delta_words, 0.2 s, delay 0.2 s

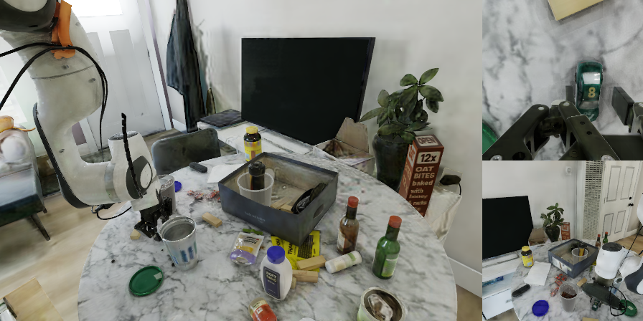R -293 567 624, 4 100 8, 42 -9 90, 44. Camera 590, -3 47 88, 100 7 0

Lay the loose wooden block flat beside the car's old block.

R left 74 up 39 away 10 tipnear 4 ccw 18 tipleft 1 open 33
